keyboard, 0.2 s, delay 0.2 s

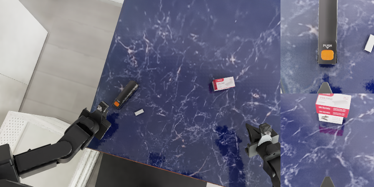R 369 983 14, -28 65 71, 93 1 37, 0. L -122 1005 65, 41 76 50, 78 -1 -63, 0. Camera 1111, 0 99 13, 100 0 0

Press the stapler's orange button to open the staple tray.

L> d10 f17 w9
